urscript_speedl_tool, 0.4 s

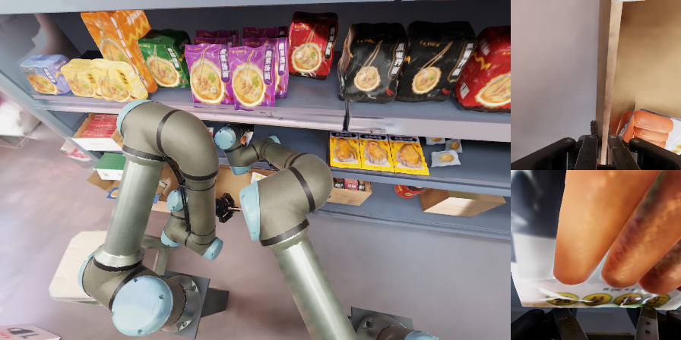R -127 747 737, 11 59 80, -99 0 13, 60. L -164 878 338, 55 81 20, 16 -34 93, 7. Camera 761, -7 85 53, 100 9 0

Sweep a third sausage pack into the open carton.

speedl(in_tool([0.032, 0.009, -0.045, 0.00, 0.00, 0.00]), a=5) # right
rq_move(83) # right
speedl(in_tool([0.000, 0.000, 0.000, 0.00, 0.00, 0.00]), a=5) # left
rq_move(255) # left
